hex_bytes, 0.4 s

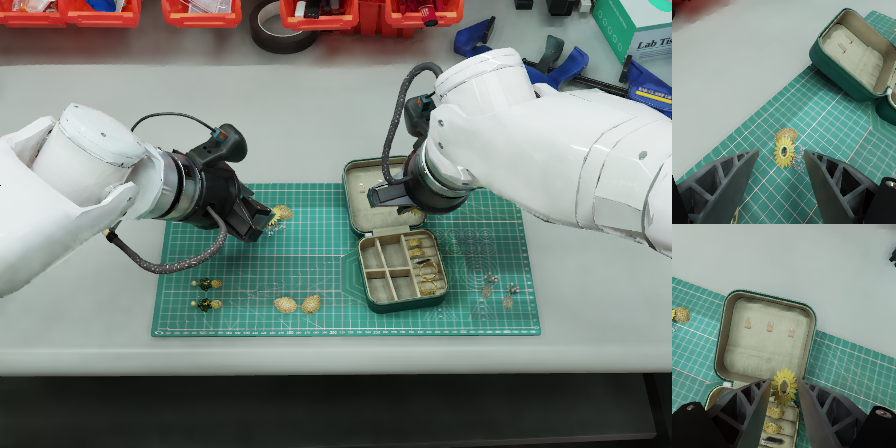R 97 776 573, -14 91 39, 94 0 35, 21. L -95 804 589, 48 77 42, 66 -1 -75, 36. Camera 850, 0 82 57, 100 0 0

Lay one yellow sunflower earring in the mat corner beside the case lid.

75AA5B8366BC865A63CA48007FC7FD800800800925
